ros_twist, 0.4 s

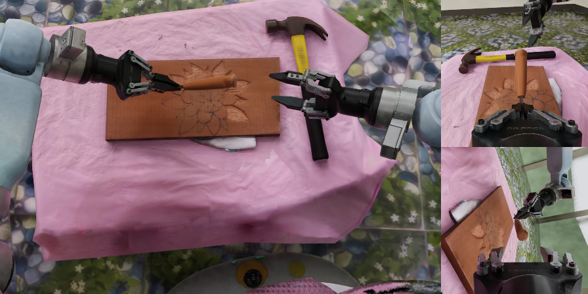R 456 -104 124, 48 84 -25, 30 11 95, 64. L 515 77 77, -17 -83 -54, -98 20 -1, 6. Camera 127 67 957, 27 -6 -96, -20 -98 0

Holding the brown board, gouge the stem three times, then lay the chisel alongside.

right_twist: {linear: {x: 0.036, y: 0.054, z: -0.004}, angular: {x: -0.19, y: -0.25, z: 0.31}}
right_gripper: {position: 0.060}
left_twist: {linear: {x: 0.000, y: -0.004, z: 0.000}, angular: {x: 0.00, y: 0.00, z: -0.01}}
left_gripper: {position: 0.000}
